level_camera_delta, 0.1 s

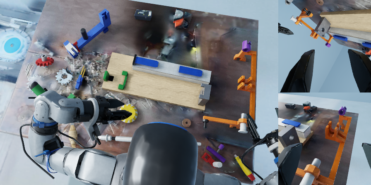R 352 714 169, -19 26 95, 98 2 20, 82. L -41 699 181, 82 55 17, -49 50 72, 45. Camera 859, 0 95 31, 100 0 0

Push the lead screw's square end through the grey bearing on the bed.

R500500500 L507512497505518514499
